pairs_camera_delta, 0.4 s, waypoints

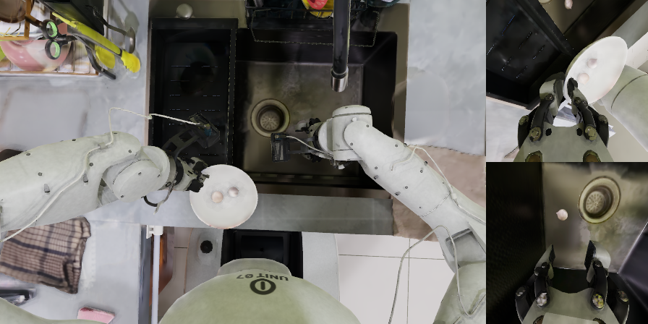R 162 -53 938, -23 1 97, -7 -100 0, 59. L -93 31 797, 41 10 91, 68 63 -37, 4. Camera 1075, -6 -1 -100

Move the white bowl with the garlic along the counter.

R: position x=-31 y=+24 z=+48 rotation rx=-2.2 ry=-3.7 rz=-11.2 grip=-1 | L: position x=+86 y=+31 z=+0 rotation rx=+0.3 ry=+0.6 rz=+7.5 grip=-4
